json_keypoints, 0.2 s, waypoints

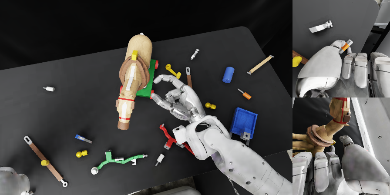R 461 -33 217, 39 90 19, -91 35 22, 38, tips -43 -77 196, -39 -123 196, -18 -80 94, 2 -81 88, 23 -81 82. L 299 526 10, -37 33 -87, 61 79 4, 17, tips -38 86 192, -38 113 193, -17 77 97, 3 78 91, 24 78 85. Camera 265 36 727, 33 -7 -94, -21 -98 0
{"right": {"points": [414.3, -140.8, 193.4, 488.0, -43.2, 210.3, 435.0, -22.8, 223.2], "thumb": [-42.8, -76.9, 195.6], "index": [-39.3, -123.0, 195.8], "middle": [-18.3, -79.7, 93.9], "ring": [1.8, -80.6, 87.8], "little": [23.0, -81.1, 81.9]}, "left": {"points": [343.0, 486.7, 114.9, 310.3, 540.6, 11.1, 287.5, 510.9, 9.6], "thumb": [-37.9, 86.3, 192.1], "index": [-37.8, 112.6, 193.2], "middle": [-17.2, 77.3, 97.4], "ring": [2.6, 77.6, 91.4], "little": [24.1, 78.3, 85.0]}}

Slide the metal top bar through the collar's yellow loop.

{"right": {"points": [414.5, -141.4, 194.1, 489.3, -44.1, 210.0, 434.2, -22.7, 223.2], "thumb": [-42.7, -77.2, 195.5], "index": [-38.9, -121.8, 195.6]}, "left": {"points": [343.2, 486.1, 113.0, 304.9, 533.1, 8.9, 292.7, 517.3, 8.2], "thumb": [-35.0, 91.8, 189.0], "index": [-36.0, 106.4, 190.5]}}
